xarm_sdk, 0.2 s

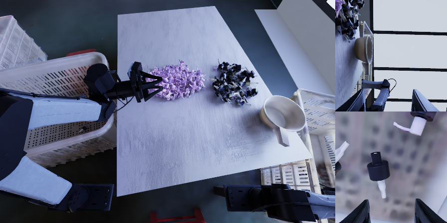R -25 -698 -308, -5 -8 -100, -100 -5 6, 45. L 358 37 197, 21 -98 -1, 2 -1 100, 45. Camera 52 4 572, 46 0 -89, 1 -100 0
right.set_servo_cartesian([-24.8, -697.6, -307.8, 176.7, -4.5, -87.0])
right.set_gripper_position(392)
left.set_servo_cartesian([357.5, 37.1, 197.2, 90.6, 1.0, 12.2])
left.set_gripper_position(393)

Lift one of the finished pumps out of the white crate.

right.set_servo_cartesian([-39.8, -741.9, -292.0, 171.8, -10.8, -99.4])
right.set_gripper_position(399)
left.set_gripper_position(397)
